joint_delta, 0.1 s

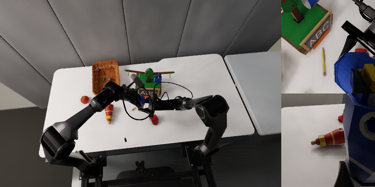R joints 21 108 -38 -66 -55 23, 278 0 148, 21 91 -35, 97 -23 0, 43. L joints -44 86 -76 -4 50 16, 276 11 266, 27 -44 -86, -85 -53 1, 14. Camera -80 21 982, 47 -3 -88, -9 -100 -1

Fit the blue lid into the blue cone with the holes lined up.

R500500500500500500487 L501511511499487503486
